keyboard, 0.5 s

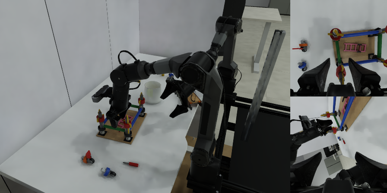R 93 508 711, -71 36 -61, 40 91 7, 99. L -105 543 669, -14 98 12, 42 -5 91, 55. Camera 643, 0 55 84, 100 0 0

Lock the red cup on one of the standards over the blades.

L> d16 f5 s6 k1 e1 l1
